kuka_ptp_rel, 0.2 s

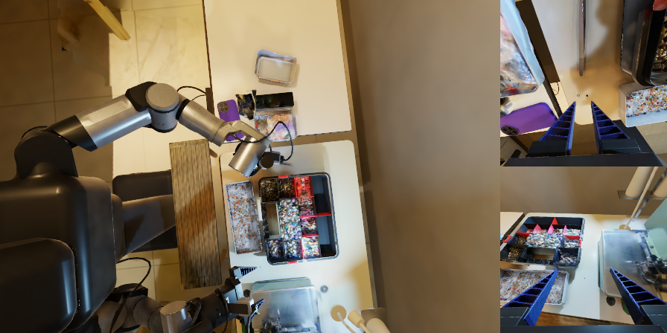R joints -10 -7 -8 -137 -14 86 -93, 438 -231 162, 80 10 -59, 11 -99 -1, 103. L joints -65 40 -51 -68 67 88 62, 441 187 36, 0 -1 -100, -16 -99 1, 32. Camera 446 110 1039, 0 5 -100, 99 -10 0

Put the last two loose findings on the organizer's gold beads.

L: PTP_REL {A1 0.62, A2 -0.52, A3 -0.35, A4 0.80, A5 -0.52, A6 -1.20, A7 0.39}
L: GRIP(33.0)
